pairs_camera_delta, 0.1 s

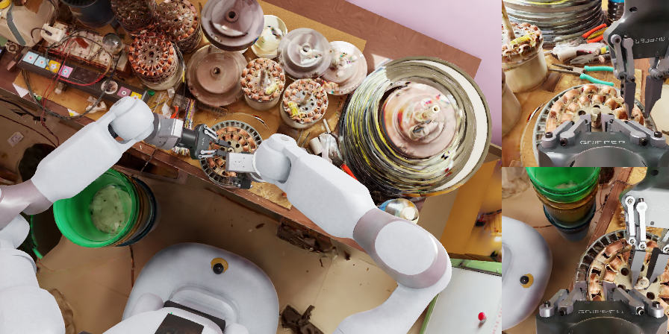R -53 18 1281, -38 10 92, 3 -99 13, 23. L -53 -43 1286, 75 20 63, -16 98 -12, 15. Camera 1351, 1 -12 -99

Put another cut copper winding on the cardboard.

R: position x=+0 y=+0 z=+0 grip=-3 | L: position x=+0 y=+0 z=+0 grip=-15
